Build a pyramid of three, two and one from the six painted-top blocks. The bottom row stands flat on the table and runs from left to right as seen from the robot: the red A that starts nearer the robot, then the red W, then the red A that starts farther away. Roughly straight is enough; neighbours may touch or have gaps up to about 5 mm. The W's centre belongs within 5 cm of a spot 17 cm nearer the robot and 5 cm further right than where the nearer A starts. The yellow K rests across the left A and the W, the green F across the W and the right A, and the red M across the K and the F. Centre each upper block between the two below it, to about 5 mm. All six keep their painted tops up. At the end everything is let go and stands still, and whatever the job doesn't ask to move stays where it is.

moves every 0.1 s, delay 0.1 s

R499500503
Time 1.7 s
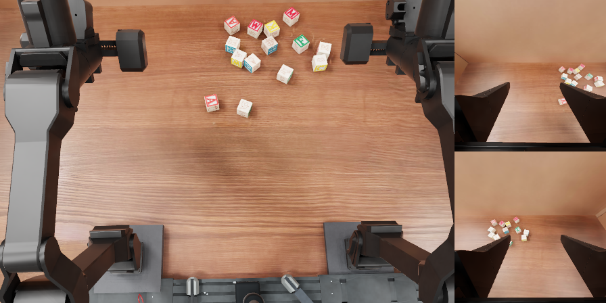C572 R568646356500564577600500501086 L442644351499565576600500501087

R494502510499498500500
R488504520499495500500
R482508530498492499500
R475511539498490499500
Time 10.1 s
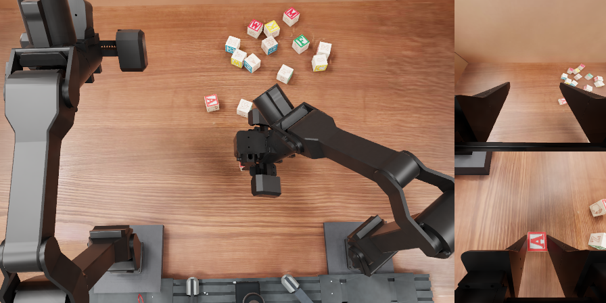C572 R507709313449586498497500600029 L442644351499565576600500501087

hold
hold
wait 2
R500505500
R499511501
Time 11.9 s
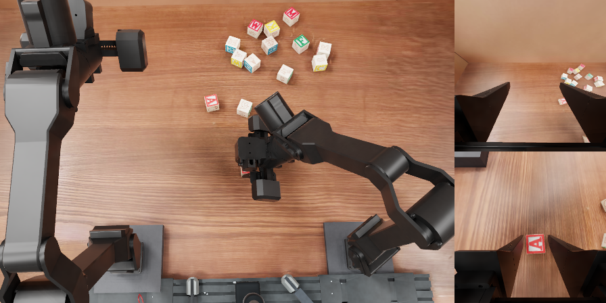C572 R507715312447585498497500600042 L442644351499565576600500501087

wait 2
R500492500
R500484500
R500478501500500499507
R500476502500500499507
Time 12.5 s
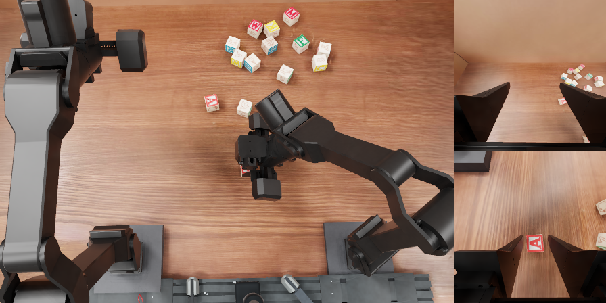C572 R507712312448585498497500600042 L442644351499565576600500501087

R501475507
R502475510500500499500
R501485507
R500495503
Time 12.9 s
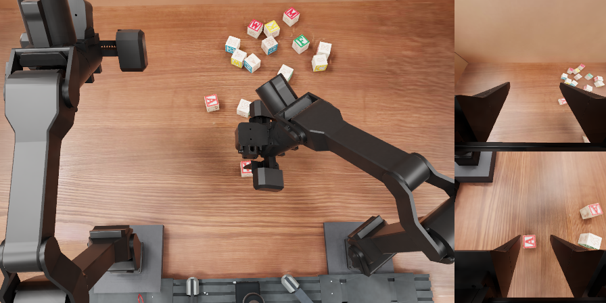C572 R507702315449586498497500600050 L442644351499565576600500501087

R500500500
hold
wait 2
R499499503
R498497511500502500500
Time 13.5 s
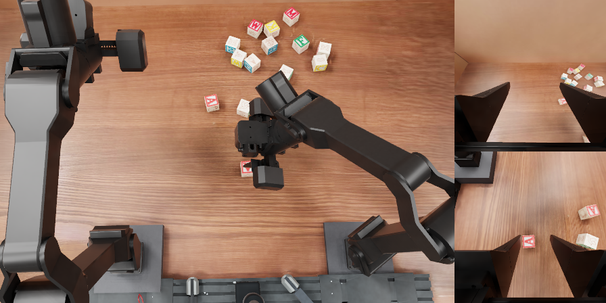C572 R507701315449586498497500600050 L442644351499565576600500501087

R495494524500505500500
R492492536501508501500
R492492547501510501500
R493492556501511501500
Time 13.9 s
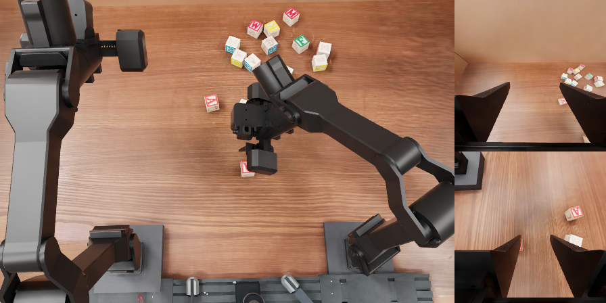C572 R504699326448586502504500600050 L442644351499565576600500501087

R495493564501513502500
R498495569500514502500
R502498573500515502500
R507501574501515502500
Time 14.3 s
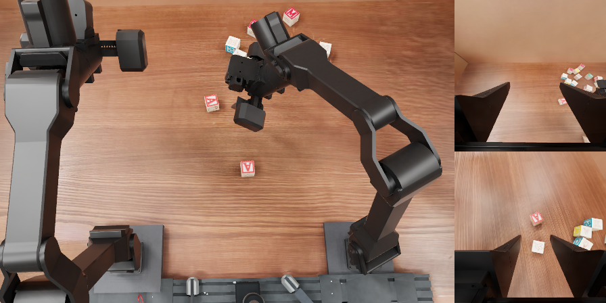C572 R502697352448584512522499598050 L442644351499565576600500501087

R512505573501516503500
R516507570501515503500
R519510565501514502500
R522512559501513502500
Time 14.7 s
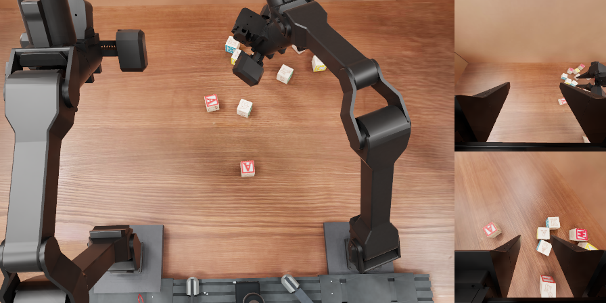C572 R506699377449583523540500592050 L442644351499565576600500501087

R523512552501513502500
R522512543501511502500
R519511534501509501500
R516508524501506501500
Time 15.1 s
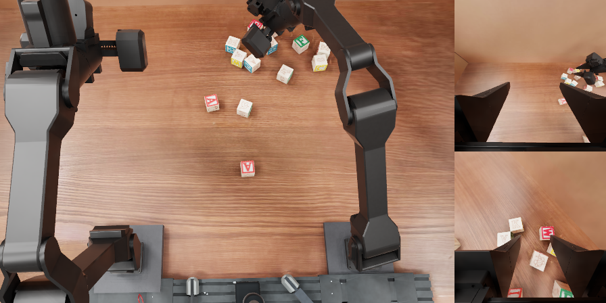C572 R514704399452581533556499583050 L442644351499565576600500501087

R509505514500504501500
R503503506
R501501502
hold
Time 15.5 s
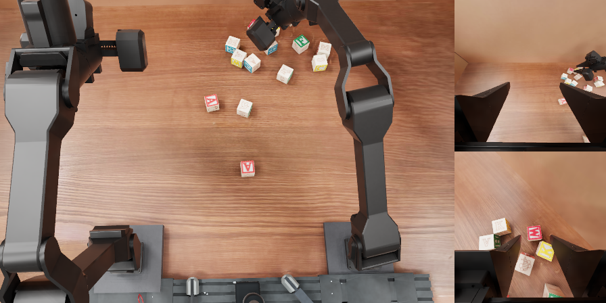C572 R518707405453581536561500579050 L442644351499565576600500501087

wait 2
R500502500
R499504500500499500500
R496508503
R494510505
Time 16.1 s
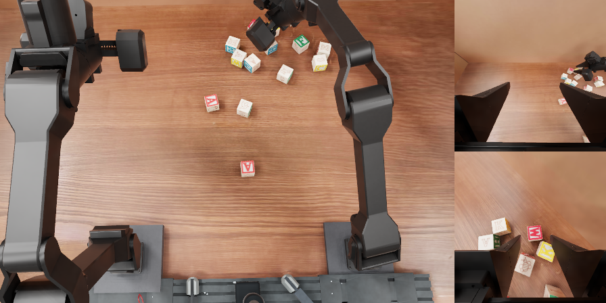C572 R518708406453581536561500580050 L442644351499565576600500501087

R493511505
R492511505
R493512506
R494511506
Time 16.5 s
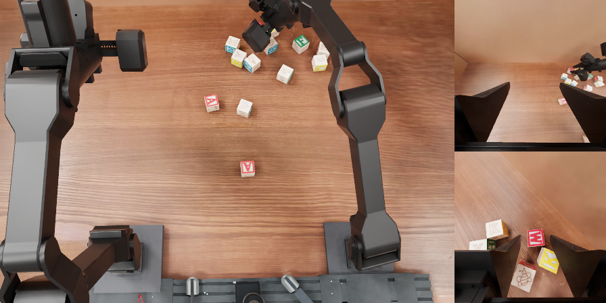C572 R515713407453581536560500580050 L442644351499565576600500501087

R495508504
R496505502
R498503501500500500495
R499501500500500500495
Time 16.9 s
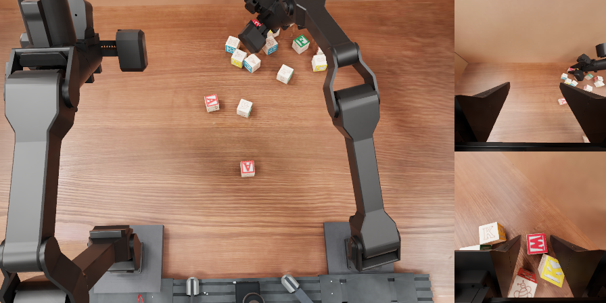C572 R513715409453581536560500580047 L442644351499565576600500501087

R499501500499500500492
R500500501500500500492
R500500500500500500492
R499501499500500500492
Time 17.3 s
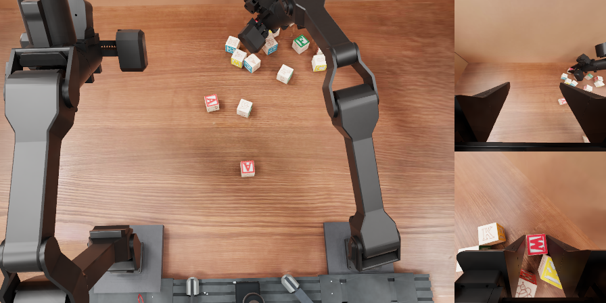C572 R513716409453581535560500580034 L442644351499565576600500501087

R500499500500500500495
R500500500500500500492
R500500500500500500495
R500500500500500500495
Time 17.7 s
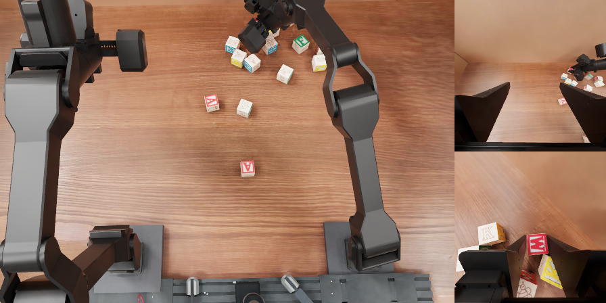C572 R513716409453581535560500580031 L442644351499565576600500501087

R500492500500500500506
R500484500
R500478500
R500478499
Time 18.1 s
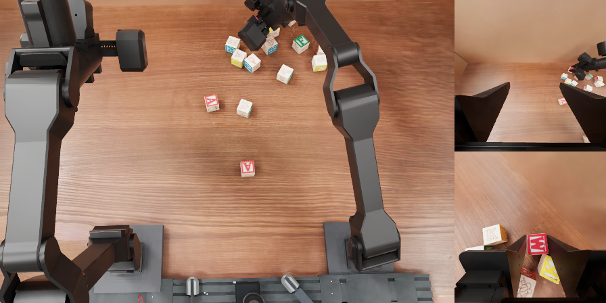C572 R513712409453581535560500580031 L442644351499565576600500501087

R499476493
R498476487
R499485491
R499496496
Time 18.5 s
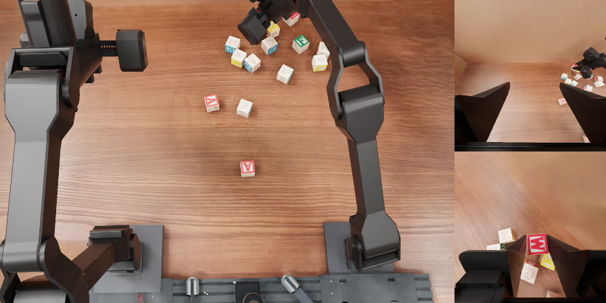C572 R513703407453581536560500580031 L442644351499565576600500501087

hold
R501502500
hold
hold
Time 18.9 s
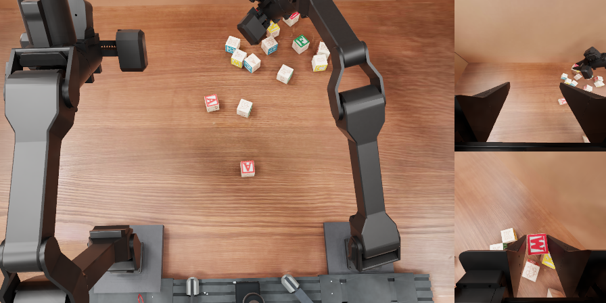C572 R512702406453581535560500580031 L442644351499565576600500501087

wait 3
R499500499
R495499494500498500500
R490496489500497500500
R485494482500495500500
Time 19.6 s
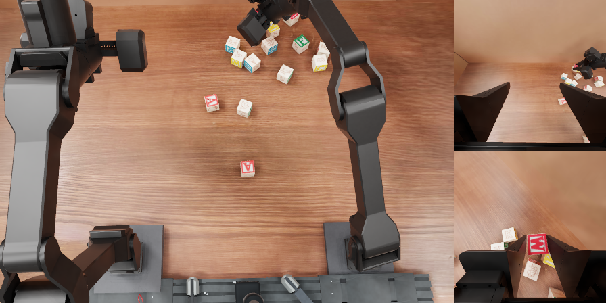C572 R512702404453581535559500581031 L442644351499565576600500501087

R480494476500494500500
R478495470500493500500
R476494464500492500500
R477495459500491500500
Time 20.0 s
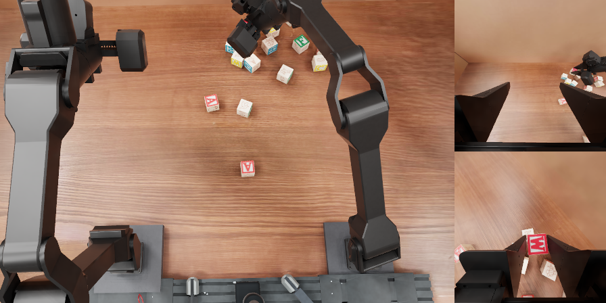C572 R504699394450581530552500585031 L442644351499565576600500501087

R478495453500490500500
R479497448500489500500
R480498444500489500500
R483500441500489500500
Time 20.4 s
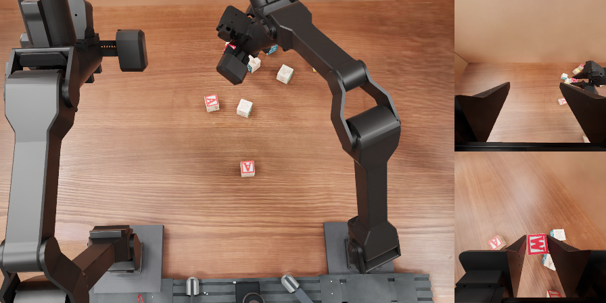C572 R497697377446581524541500591031 L442644351499565576600500501087

R487502439500489500500
R492505437500489500500
R496507437500489500500
R499509439500489500500
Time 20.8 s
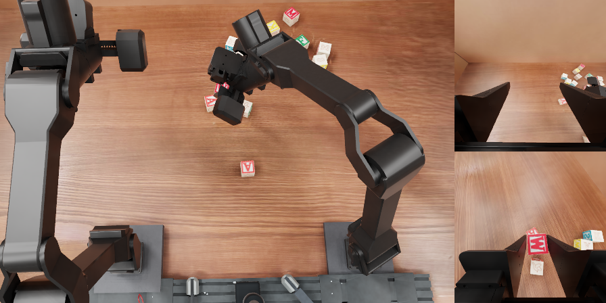C572 R492697353443581516527500596031 L442644351499565576600500501087

R502509442500490500500
R505510446500491500500
R507511451500492500500
R508511457500492500500
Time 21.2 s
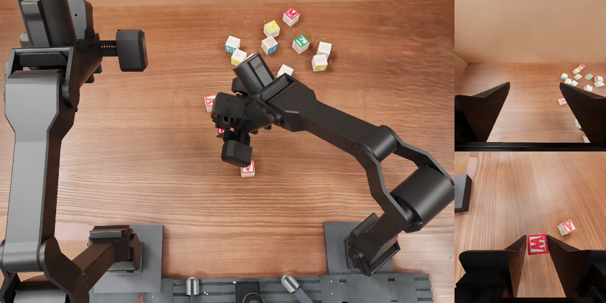C572 R493701330442581508513500599031 L442644351499565576600500501087

R507509463500493500500
R507508471501494500500
R505506478500496500500
R503504487
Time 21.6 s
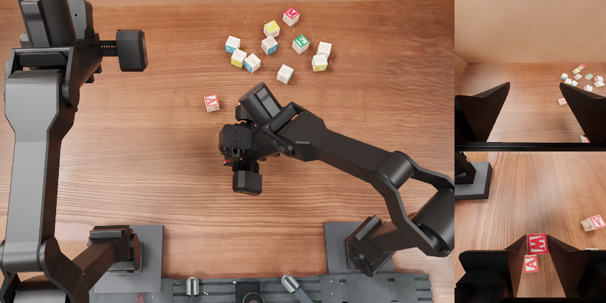C572 R497704314441581502503500600031 L442644351499565576600500501087

R501501495
hold
hold
hold
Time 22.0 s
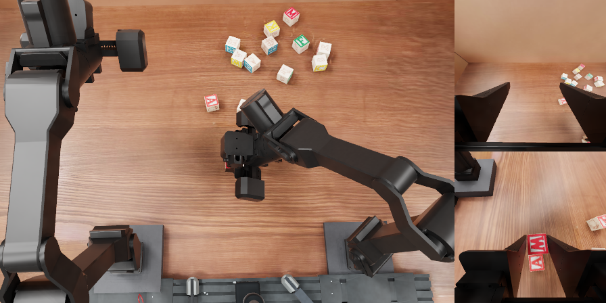C572 R497705311441581501502500600031 L442644351499565576600500501087

hold
R500503500
R500508500
R500512500
R500514500
R500509499
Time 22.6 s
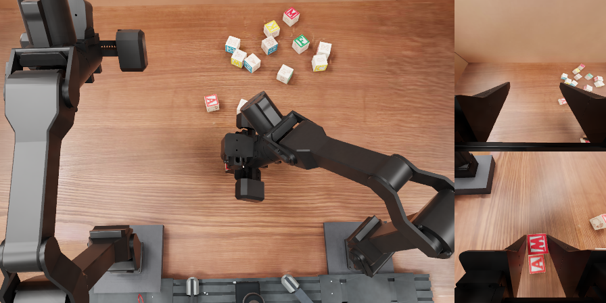C572 R497708311441581501502500600031 L442644351499565576600500501087

R501509500
R501512500
R502513500
R502510500
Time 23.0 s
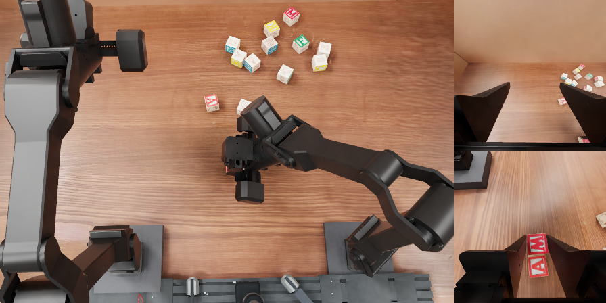C572 R498713311441581501502500600031 L442644351499565576600500501087

R501507500
R501506499
R500503500
R500502500
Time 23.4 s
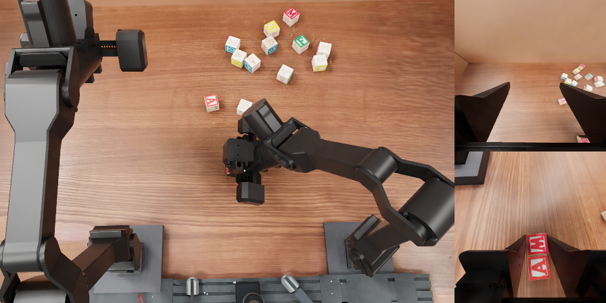C572 R498715311441581501502500600031 L442644351499565576600500501087

R500501500501501500514
R500501499500501500514
R500500499500500500508
hold
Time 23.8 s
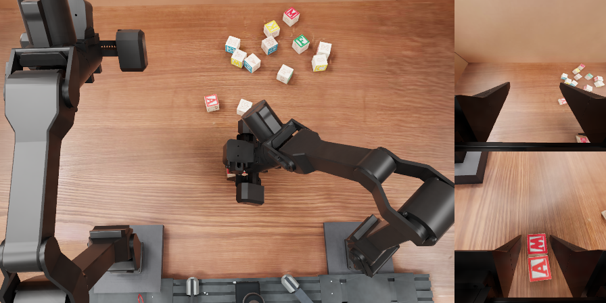C572 R498716311441581502503500600046 L442644351499565576600500501087

hold
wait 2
R500492501
R501485500
R499478501
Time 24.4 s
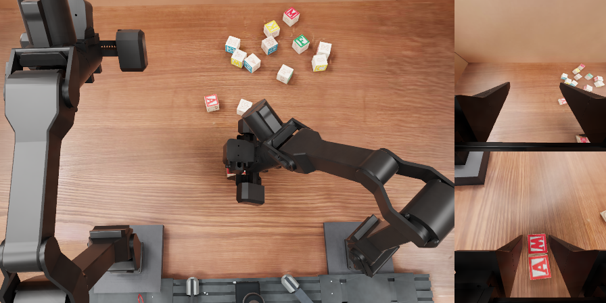C572 R498714311441581502503500600044 L442644351499565576600500501087

R499476502
R498474507
R498475510
R498484507
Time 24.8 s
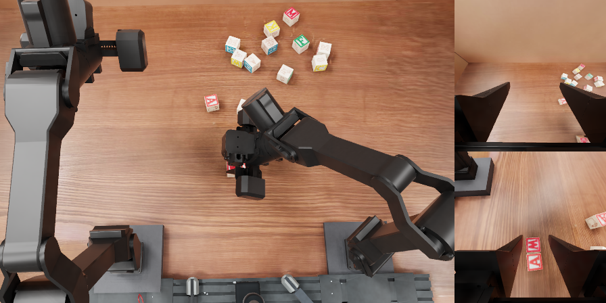C572 R498704313441581502503500600044 L442644351499565576600500501087

R499495501
hold
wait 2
R499499502
R497498507501499499500
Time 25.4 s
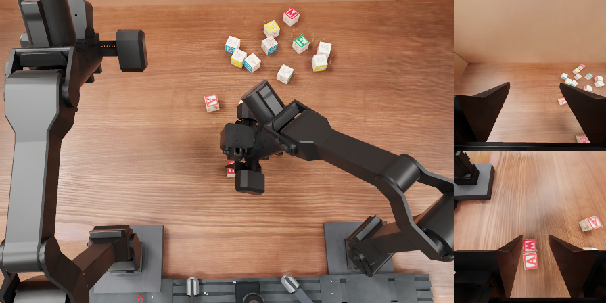C572 R498702314441581502503500600044 L442644351499565576600500501087

R495497515501498497500
R493497523501497496500
R491497530501496495500
R491498534502495494500
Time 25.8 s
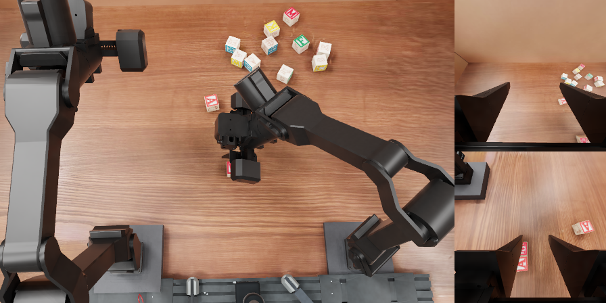C572 R495701319443582501501499600044 L442644351499565576600500501087

R491499536502494493500
R492501538501494493500
R493504538500494493500
R495505536500494493500
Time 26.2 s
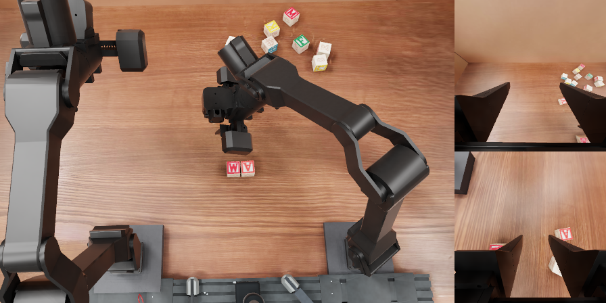C572 R491701333451587498492497600044 L442644351499565576600500501087

R498508534501494494500
R499509531500494495500
R500509526500494495500
R501508521499495496500
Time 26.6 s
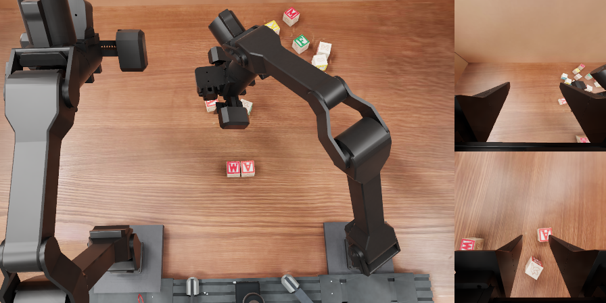C572 R490705348459591494483498598044 L442644351499565576600500501087

R501507515500496497500
R502504509
R501502503
hold
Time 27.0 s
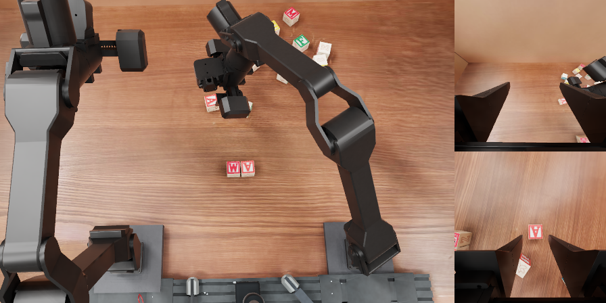C572 R490707354463592493478499598044 L442644351499565576600500501087

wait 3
R499503500500499500500
R498506501500498500500
R496510500
R494513500
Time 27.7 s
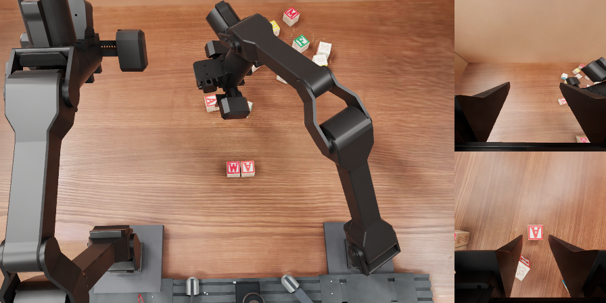C572 R490709354463593492477499597044 L442644351499565576600500501087

R494511499
R496511499
R495512499
R495509499
